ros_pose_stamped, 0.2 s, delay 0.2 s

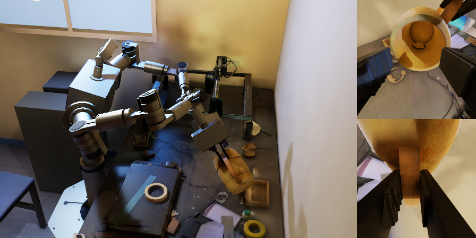R 584 -254 218, 56 -25 -79, 82 32 48, 19. L 564 -135 185, 52 -67 -53, -74 -66 11, 64. Camera 510 -1498 1265, -9 82 -56, 99 10 0
right_pose: {position: {x: 0.5836, y: -0.2544, z: 0.2178}, orientation: {x: 0.578, y: 0.749, z: 0.076, w: 0.314}}
right_gripper: {position: 0.0189}
left_pose: {position: {x: 0.5637, y: -0.1352, z: 0.1851}, orientation: {x: 0.810, y: -0.331, z: 0.419, w: 0.242}}
left_gripper: {position: 0.0642}

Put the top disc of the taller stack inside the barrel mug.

right_pose: {position: {x: 0.5835, y: -0.2544, z: 0.2179}, orientation: {x: 0.579, y: 0.749, z: 0.076, w: 0.313}}
right_gripper: {position: 0.0000}
left_pose: {position: {x: 0.6298, y: -0.0808, z: 0.1187}, orientation: {x: 0.859, y: -0.254, z: 0.410, w: 0.172}}
left_gripper: {position: 0.0649}
